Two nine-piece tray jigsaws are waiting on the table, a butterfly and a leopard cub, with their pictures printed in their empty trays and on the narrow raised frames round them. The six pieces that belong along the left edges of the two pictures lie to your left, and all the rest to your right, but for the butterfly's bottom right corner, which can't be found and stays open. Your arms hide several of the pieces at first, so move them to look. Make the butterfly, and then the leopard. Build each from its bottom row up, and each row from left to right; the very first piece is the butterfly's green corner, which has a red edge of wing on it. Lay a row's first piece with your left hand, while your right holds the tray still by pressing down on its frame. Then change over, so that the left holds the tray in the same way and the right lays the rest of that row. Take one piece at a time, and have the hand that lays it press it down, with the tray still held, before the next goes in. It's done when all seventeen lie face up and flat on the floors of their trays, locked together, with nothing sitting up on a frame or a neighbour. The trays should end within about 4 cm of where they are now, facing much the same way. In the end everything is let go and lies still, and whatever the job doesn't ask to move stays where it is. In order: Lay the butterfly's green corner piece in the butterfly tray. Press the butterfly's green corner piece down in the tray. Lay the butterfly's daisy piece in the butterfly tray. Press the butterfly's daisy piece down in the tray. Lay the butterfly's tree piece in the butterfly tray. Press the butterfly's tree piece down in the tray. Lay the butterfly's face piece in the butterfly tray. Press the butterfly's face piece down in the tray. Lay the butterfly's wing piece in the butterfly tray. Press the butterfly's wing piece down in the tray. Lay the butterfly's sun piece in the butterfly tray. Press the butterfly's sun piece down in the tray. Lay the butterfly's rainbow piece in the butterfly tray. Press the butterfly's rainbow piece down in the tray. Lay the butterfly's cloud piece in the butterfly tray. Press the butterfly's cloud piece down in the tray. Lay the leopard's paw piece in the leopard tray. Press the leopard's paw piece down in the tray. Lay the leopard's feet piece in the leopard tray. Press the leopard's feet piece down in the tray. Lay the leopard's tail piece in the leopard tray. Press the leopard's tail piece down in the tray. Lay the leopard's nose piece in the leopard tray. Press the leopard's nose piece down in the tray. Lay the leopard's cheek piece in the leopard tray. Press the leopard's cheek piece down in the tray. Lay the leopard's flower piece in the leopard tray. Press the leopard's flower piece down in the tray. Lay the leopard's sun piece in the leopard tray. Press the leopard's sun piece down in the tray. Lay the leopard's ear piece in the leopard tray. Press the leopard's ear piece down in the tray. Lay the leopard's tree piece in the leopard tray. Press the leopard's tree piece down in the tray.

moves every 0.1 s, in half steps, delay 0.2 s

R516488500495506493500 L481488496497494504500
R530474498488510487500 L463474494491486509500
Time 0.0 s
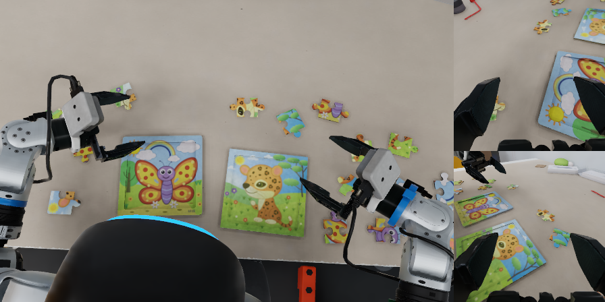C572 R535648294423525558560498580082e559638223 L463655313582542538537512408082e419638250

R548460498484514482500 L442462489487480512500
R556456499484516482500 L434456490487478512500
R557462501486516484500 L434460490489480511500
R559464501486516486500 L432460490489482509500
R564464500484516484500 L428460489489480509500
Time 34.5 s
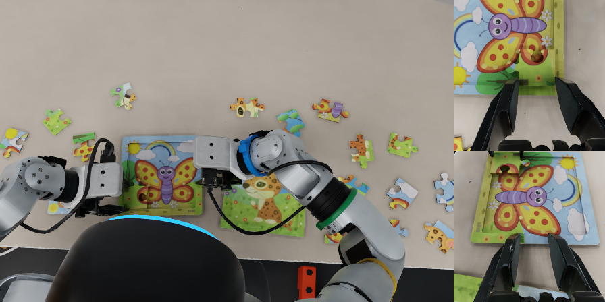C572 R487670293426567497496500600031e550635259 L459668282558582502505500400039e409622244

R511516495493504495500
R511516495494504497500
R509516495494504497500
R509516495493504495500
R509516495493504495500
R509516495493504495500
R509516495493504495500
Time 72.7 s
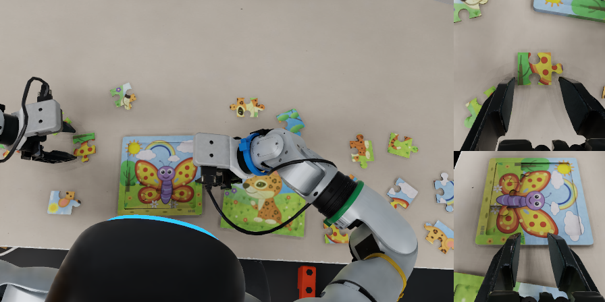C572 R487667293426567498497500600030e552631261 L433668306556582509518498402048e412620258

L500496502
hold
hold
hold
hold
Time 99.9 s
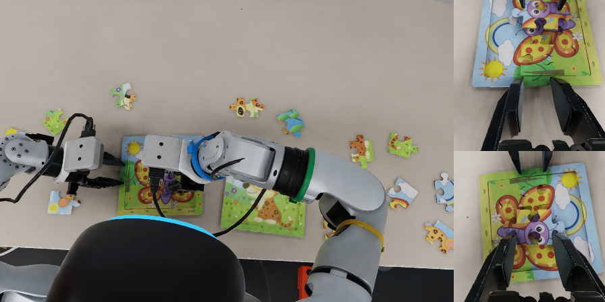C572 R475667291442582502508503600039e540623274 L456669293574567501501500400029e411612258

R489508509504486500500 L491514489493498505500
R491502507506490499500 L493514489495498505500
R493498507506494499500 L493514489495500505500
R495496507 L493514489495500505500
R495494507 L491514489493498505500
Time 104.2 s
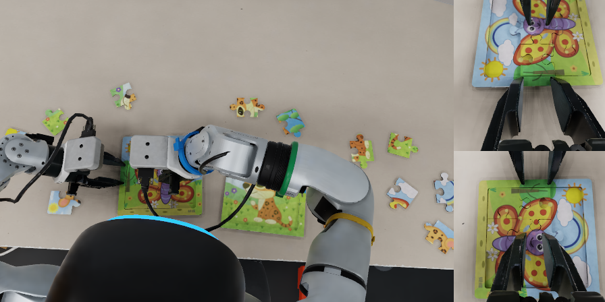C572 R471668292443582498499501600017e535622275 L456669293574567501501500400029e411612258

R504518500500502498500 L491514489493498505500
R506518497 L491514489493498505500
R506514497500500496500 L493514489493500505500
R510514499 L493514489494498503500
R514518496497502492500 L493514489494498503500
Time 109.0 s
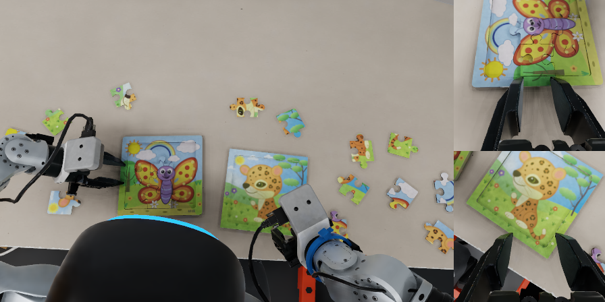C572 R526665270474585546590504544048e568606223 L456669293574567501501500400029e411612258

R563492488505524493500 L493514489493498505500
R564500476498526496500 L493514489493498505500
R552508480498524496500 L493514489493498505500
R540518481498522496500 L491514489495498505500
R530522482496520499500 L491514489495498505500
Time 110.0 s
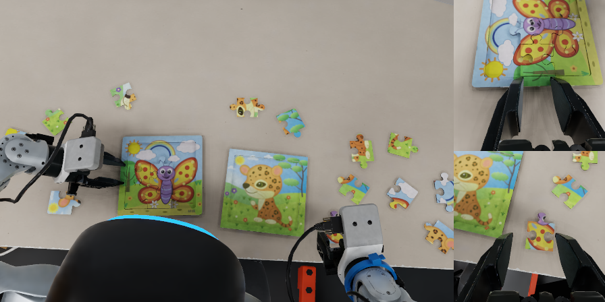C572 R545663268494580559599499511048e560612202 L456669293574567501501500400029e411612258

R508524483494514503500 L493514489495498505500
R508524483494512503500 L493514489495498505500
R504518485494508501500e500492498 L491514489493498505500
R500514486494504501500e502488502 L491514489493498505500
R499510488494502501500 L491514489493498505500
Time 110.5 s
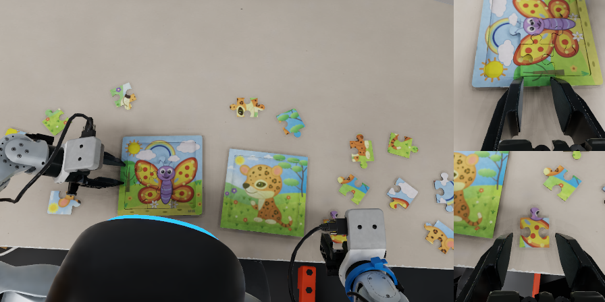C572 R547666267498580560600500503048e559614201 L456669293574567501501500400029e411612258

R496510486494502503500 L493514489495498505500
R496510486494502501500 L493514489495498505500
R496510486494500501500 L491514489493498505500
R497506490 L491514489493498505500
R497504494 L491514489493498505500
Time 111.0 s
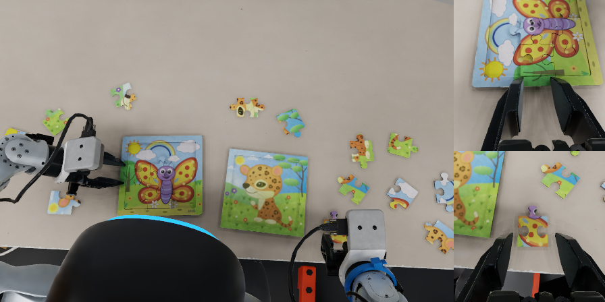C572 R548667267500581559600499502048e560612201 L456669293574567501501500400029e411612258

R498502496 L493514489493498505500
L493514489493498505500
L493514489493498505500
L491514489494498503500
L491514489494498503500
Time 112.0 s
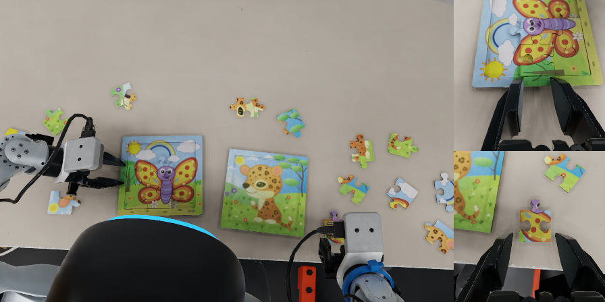C572 R547668266499582557600500502048e560613201 L456669293574567501501500400029e411612258

R503524494 L491514489493498505500
R501514496 L493514489493498505500
R501510496e502496504 L493514489493498505500
R503508492494500501487 L493514489493498505500
R503508492494502501487 L493514489493498505500
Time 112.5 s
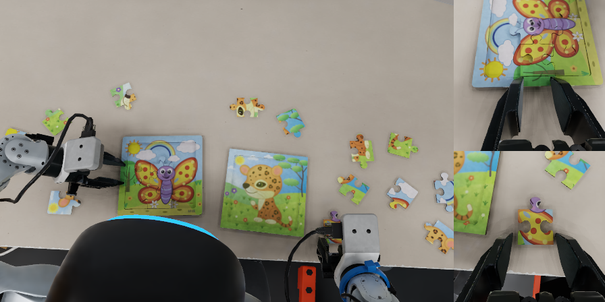C572 R547671266499581559600500502048e559615201 L456669293574567501501500400029e411612258

R503508490494502501491 L491514489493498505500
R503508492 L491514489493498505500
R501508492 L493514489495498505500
R501506492 L493514489495498505500
R501498496498500500506 L493514489493498505500
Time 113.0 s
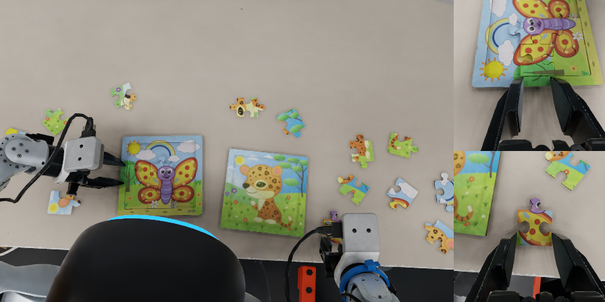C572 R547671267499581559600500502039e560614202 L456669293574567501501500400029e411612258

R500490498 L491514489493498505500
R502480498 L491514489493498505500
R498468502 L491514489495498505500
R499470510 L493514489495498505500
R498476516510500499500 L493514489493498505500
R500486514508500499500 L491514489493498505500
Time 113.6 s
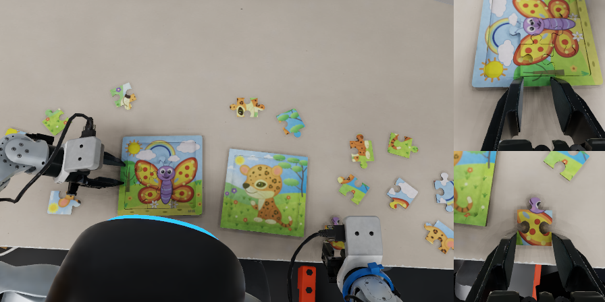C572 R547670264499584554600501501039e560612201 L456669293574567501501500400029e411612258

R499490512508500499500 L491514489493498505500
R499490512506498499500 L491514489495498505500
R501490512506500499500 L493514489494498503500
R501490510 L493514489495498505500
R499494506 L493514489493498505500
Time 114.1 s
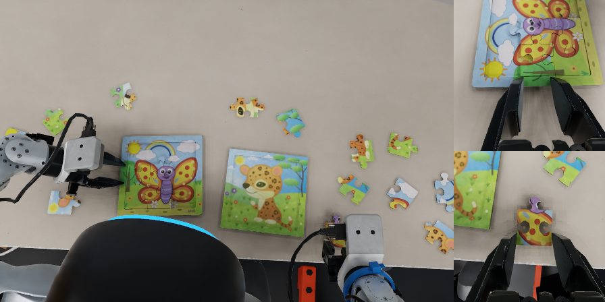C572 R547668265499583556600500501039e560611201 L456669293574567501501500400029e411612258

R499498504 L493514489493498505500
L491514489493498505500
L491514489493498505500
L491514489493498505500
L493514489493498505500
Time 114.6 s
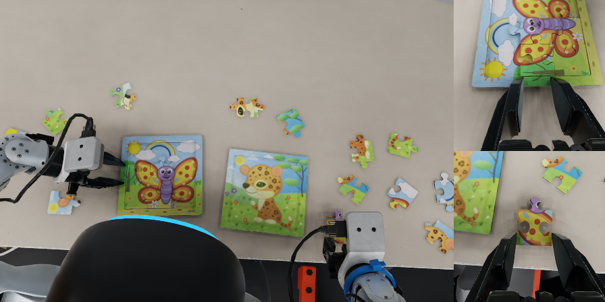C572 R547667266499582558600500502039e560611201 L456669293574567501501500400029e411612258

R488488503506488499500 L493514489493498505500
R475474509512476501500 L493514489493498505500
R468472516514472500500 L491514489494498503500
R466478520512472499500 L491514489495498505500
R464486521510474499500 L493514489494498503500
R464492517510476501500 L493514489493498505500
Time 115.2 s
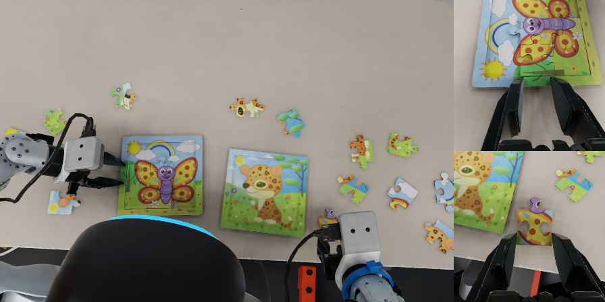C572 R543664267492579561599501513039e560610201 L456669293574567501501500400029e411612258

R450496520510468503500 L491514489493498505500
R438498524513460504500e524496545 L491514489493498505500
R429500527506454503500e533490571 L493514489493498505500
R429504525502454502500 L493514489493498505500
R430504525498456502500 L493514489493498505500
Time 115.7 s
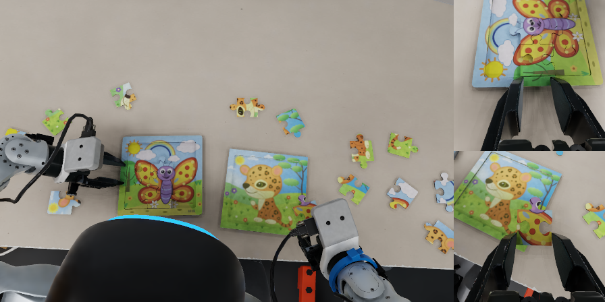C572 R533662272475574563593499537039e563611208 L456669293574567501501500400029e411612258

R431512516492458503500 L491514489493498505500
R433518510488458501500 L491514489493498505500
R432524504486456500500 L493514489493498505500
R436528500484456498500 L493514489493498505500
R438524508487454496500 L493514489493498505500
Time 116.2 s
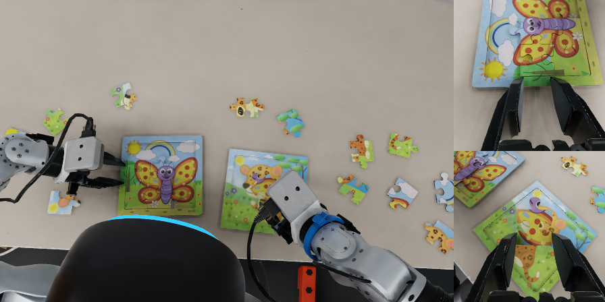C572 R516660282453569555574497567039e568615228 L456669293574567501501500400029e411612258

R441520515491456493500 L493514489494498503500
R442516519493456493500 L491514489494498503500
R444514521495456493500 L493514489494498503500
R443512527497456494500 L493514489493498505500
R445510529500458496500 L491514489493498505500
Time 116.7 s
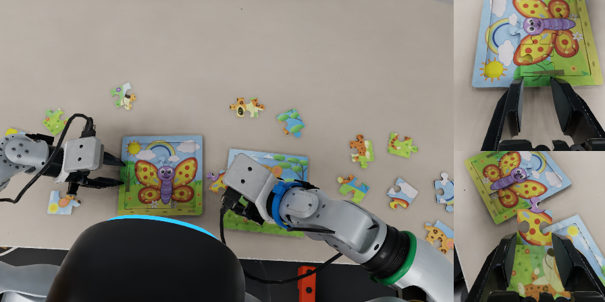C572 R500662285437571531545501589039e563626246 L456669293574567501501500400029e411612258

R449508528500462496500 L491514489493498505500
R463504525501470496500 L493514489493498505500
R472508520501476494500 L493514489493498505500
R480512517503478492500 L491514489493498505500
R486506514503484494500 L493514489493498505500
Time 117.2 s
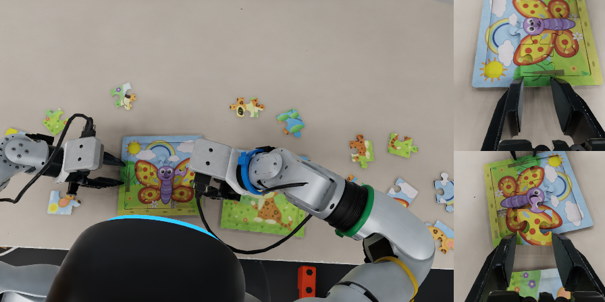C572 R488664289433573510518502598039e555627261 L456669293574567501501500400029e411612258

R488504516503486494500 L493514489493498505500
R488502516503486494500 L491514489493498505500
R484502516505486493500 L493514489493498505500
R492500513505492495500 L493514489493498505500
R492500513505490493500 L493514489493498505500
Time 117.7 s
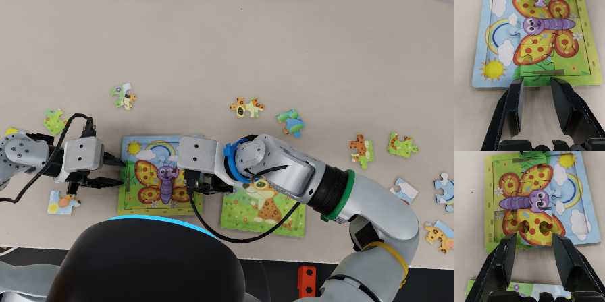C572 R485667290436577501506503600039e550626266 L456669293574567501501500400029e411612258

R492500513505488489500 L491514489495498505500
R490502513504486487500 L491514489495498505500
R491504511505488489500 L491514489494498503500
R496500513505494493500 L493514489493498505500
R497494512506498497500 L491514489493498505500
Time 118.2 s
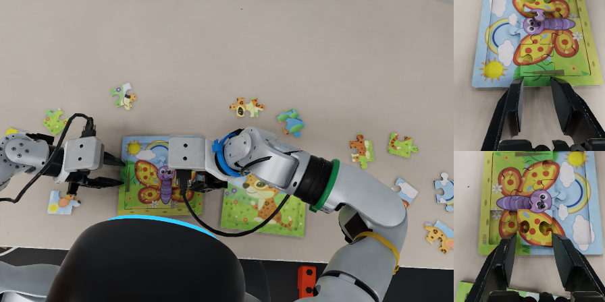C572 R483669291441581496498503600039e547625269 L456669293574567501501500400029e411612258

R497490512 L491514489493498505500
R497488510 L493514489493498505500
R497488510 L493514489493498505500
R497488510 L493514489493498505500
R497490508 L491514489495498505500
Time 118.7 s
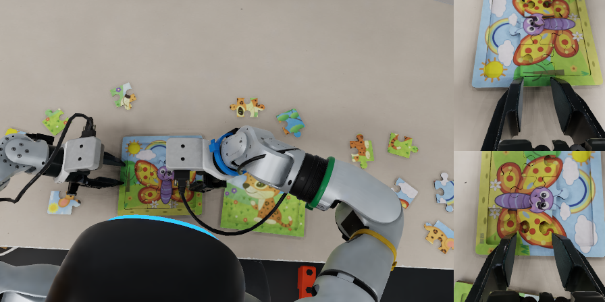C572 R483670291443582495496503600039e545624270 L456669293574567501501500400029e411612258

R497492506 L491514489495498505500
R497494504 L493514489495498505500
R498496502 L493514489493498505500
L491514489493498505500
L491514489493498505500
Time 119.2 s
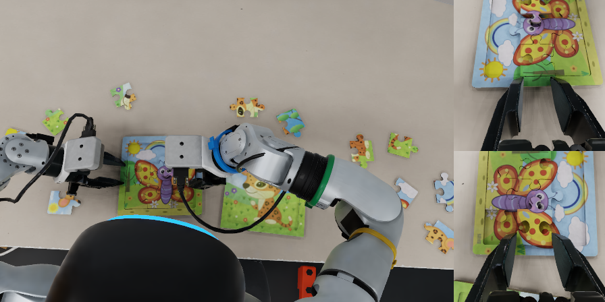C572 R483669292443582497496501600039e545624270 L456669293574567501501500400029e411612258

L491514489493498505500
R500502500 L491514489495498505500
R502506500 L491514489495498505500
R502506500 L493514489495498505500
R502504500 L493514489493498505500
R502506498 L491514489493498505500
R502506498 L491514489493498505500
R502506498 L491514489493498505500
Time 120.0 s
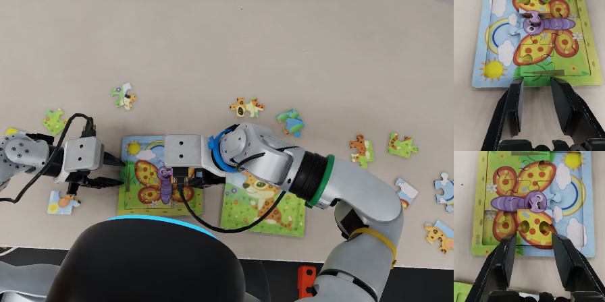C572 R483669293443582498496500600039e545624270 L456669293574567501501500400029e411612258

R502506498 L491514489493498505500
R502504498 L491514489493498505500
L491514489493498505500
L493514489495498505500
L493514489495498505500
L491514489493498505500
L491514489493498505500
L491514489493498505500
R500500500500500500514 L491514489493498505500
R500500500500500500510 L491514489495498505500
R500500500500500500505 L491514489495498505500
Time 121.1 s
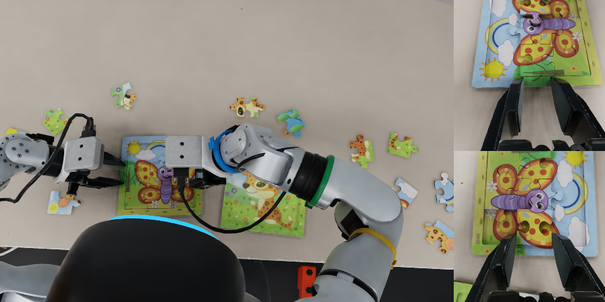C572 R483669292443582497496501600041e545624270 L456669293574567501501500400029e411612258

L493514489495498505500
L493514489493498505500
L491514489493498505500
R500492500 L491514489493498505500
R500482500 L491514489493498505500
R492484499500500500460 L493514489493498505500
R480490500500500502460 L491514489493498505500
R480500500500500502473 L491514489493498505500
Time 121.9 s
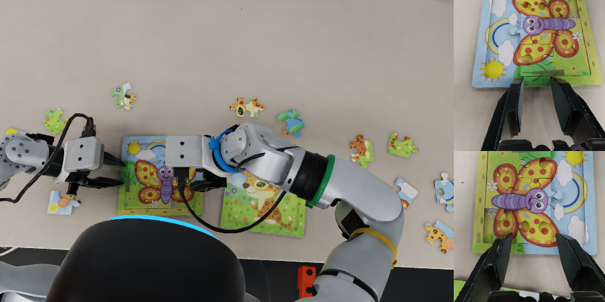C572 R483669292443582497496501600042e545624270 L456669293574567501501500400029e411612258

R485504506502500502493 L491514489494498503500
R495508507 L493514489494498503500
R496510502 L493514489495498505500
R502514500500502498500 L491514489493498505500
R504514500 L491514489493498505500
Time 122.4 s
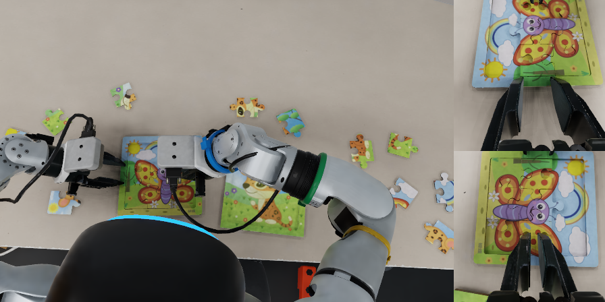C572 R480669292442582496495501600007e543624271 L456669293574567501501500400029e411612258

R504510500 L491514489493498505500
R506512499498502496500 L493514489493498505500
R510516497497502494500 L491514489493498505500
R512518497495502493500 L493514489493498505500
R513518494495502493500 L493514489493498505500
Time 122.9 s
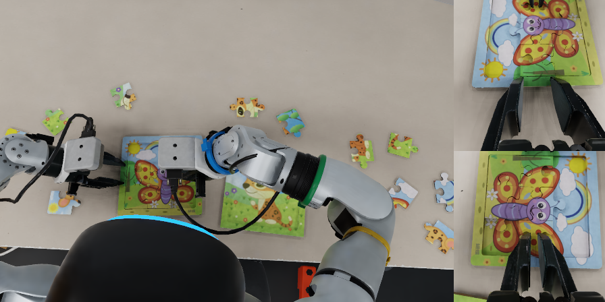C572 R480670292442581496495501600007e543625271 L456669293574567501501500400029e411612258

R513518494495502493500 L491514489493498505500
R511516495497504494500 L491514489493498505500
R512516497497504494500 L491514489493498505500
R512518497497504494500 L491514489493498505500
R512518497495504493500 L491514489493498505500
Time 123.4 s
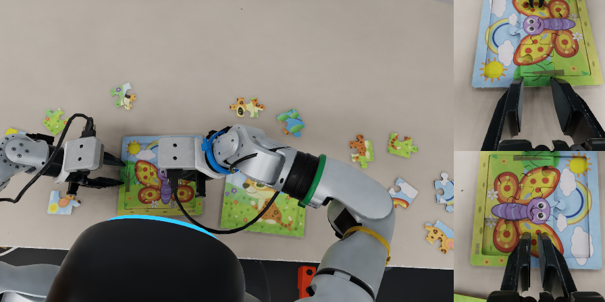C572 R480670292442581496495501600007e543625271 L456669293574567501501500400029e411612258

R512518497495504493500 L491514489493498505500
R511516495495504493500 L491514489493498505500
R511516495495504495500 L493514489493498505500
R511516495495504495500 L493514489493498505500
R512516497495504493500 L491514489493498505500
R512518497495504493500 L491514489495498505500
R511516495495504495500 L491514489495498505500
R511516495497504494500 L493514489495498505500
R511516495497504494500 L493514489493498505500
R512518497495504493500 L491514489493498505500
R512518497495504493500 L491514489493498505500
R511518495495504493500 L491514489493498505500
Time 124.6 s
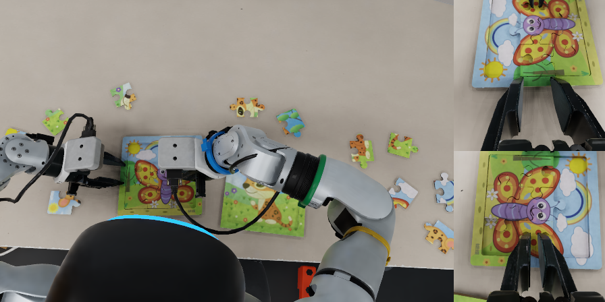C572 R480670292442581496495501600007e543625271 L456669293574567501501500400029e411612258

R511516495495502495500 L491514489493498505500
R511516495495502495500 L491514489493498505500
R500502496500502496500 L493514489495498505500
R490488497502500500500 L491514489495498505500
R494480499501502510500 L491514489493498505500
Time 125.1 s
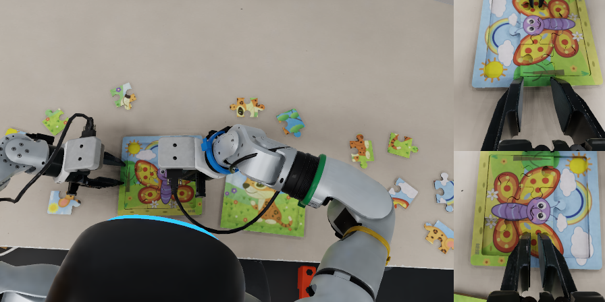C572 R480670292442581496495501600007e544625271 L456669293574567501501500400029e411612258

R502474500498502520500 L491514489493498505500
R529476505500502536523 L500500498496498500500
R551484506501502544523 L509486509500500498500
R539488507504500532514 L507474507500494498500
R509484509506496517500 L503464508502488498500
